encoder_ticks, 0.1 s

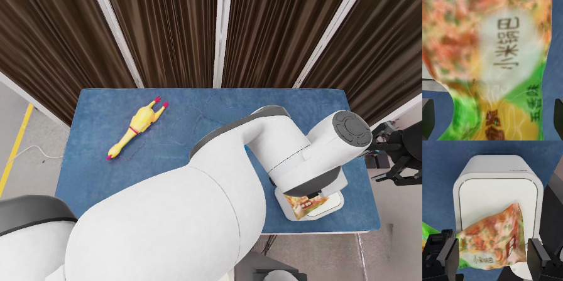R joints 19 -38 -40 -138 -13 99 14, 332 -394 353, -8 19 -98, -93 -37 0, 50. L joints -45 18 -12 -112 5 130 50, 345 -254 195, 1 -1 -100, -45 89 -1, 85. Camera 182 -20 854, 38 0 -93, 1 -100 1
2267,1618,1597,482,1896,3179,2204,50,1538,2247,1914,770,2100,3525,2614,85

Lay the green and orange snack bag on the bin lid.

2267,1618,1597,482,1896,3179,2204,50,1542,2207,1909,803,2089,3449,2623,85
